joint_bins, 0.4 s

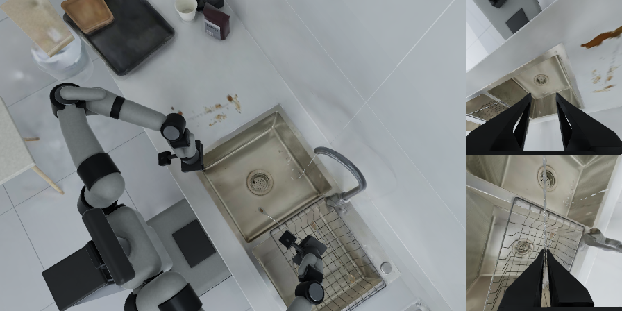R joints -49 74 -60 -101 -4 -13 -46, 450 -253 259, 23 37 -90, 88 31 36, 6. L joints -57 83 -61 -141 -68 -58 -39, 285 165 315, 17 -10 -98, 47 88 -1, 42. Camera 223 -163 1567, 14 22 -97, 85 -53 0

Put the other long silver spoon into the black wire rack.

135 117 145 181 137 144 93 0 127 128 128 129 127 128 129 124
